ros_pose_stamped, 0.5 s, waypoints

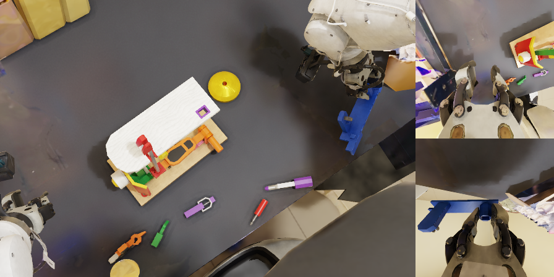R 310 -441 85, -45 -27 -85, 49 -87 2, 26. L 476 247 177, 47 -18 -87, -34 -94 1, 30. Camera 208 46 1001, 22 -15 -96, -56 -83 0
right_pose: {position: {x: 0.3100, y: -0.4410, z: 0.0850}, orientation: {x: 0.931, y: 0.239, z: -0.264, w: 0.079}}
right_gripper: {position: 0.0257}
left_pose: {position: {x: 0.4758, y: 0.2473, z: 0.1771}, orientation: {x: 0.951, y: -0.168, z: 0.255, w: 0.048}}
left_gripper: {position: 0.0303}

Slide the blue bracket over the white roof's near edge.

right_pose: {position: {x: 0.3541, y: -0.2643, z: 0.1623}, orientation: {x: 0.980, y: 0.141, z: -0.138, w: 0.033}}
right_gripper: {position: 0.0000}
left_pose: {position: {x: 0.4758, y: 0.2473, z: 0.1770}, orientation: {x: 0.951, y: -0.168, z: 0.255, w: 0.048}}
left_gripper: {position: 0.0314}
